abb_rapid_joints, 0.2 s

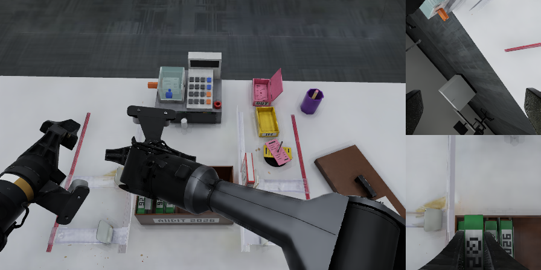R joints 62 110 -85 -27 49 77, 288 66 168, 43 17 -89, 0 -98 -18, 16. L joints -36 50 -34 52 37 53, 269 216 251, 84 -2 -54, -43 58 -70, 92. Camera 13 -38 692, 54 0 -84, 0 -100 0
T_ROB_R: MoveAbsJ [61.7,109.8,-84.9,-26.7,49.4,77.1], vmax, fine, tool0;
T_ROB_R: g_MoveTo 15.9;
T_ROB_L: MoveAbsJ [-36.3,50.1,-33.6,52.0,36.7,53.1], vmax, fine, tool0;
T_ROB_L: g_MoveTo 92.0;

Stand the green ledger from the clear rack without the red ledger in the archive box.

T_ROB_R: MoveAbsJ [61.6,110.1,-85.2,-25.9,49.6,76.6], vmax, fine, tool0;
T_ROB_R: g_MoveTo 0.6;
T_ROB_L: MoveAbsJ [-29.4,54.9,-36.8,51.6,35.0,53.9], vmax, fine, tool0;
T_ROB_L: g_MoveTo 92.5;
